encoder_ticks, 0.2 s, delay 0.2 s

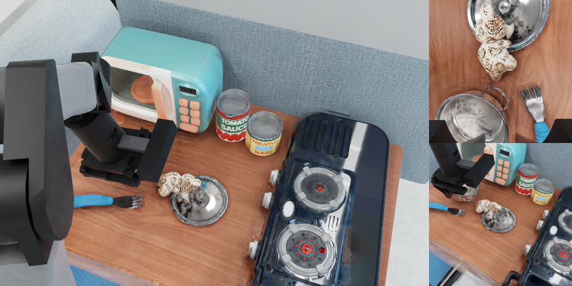R joints 26 108 66 -43 12 112, 324 164 32, 18 -15 -97, -98 -7 -17, 40. Camera 16 -144 649, 55 21 -81, 35 -94 0
2348,3276,2800,1561,2189,3328,40

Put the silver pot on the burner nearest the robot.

2343,3296,2795,1566,2191,3322,39
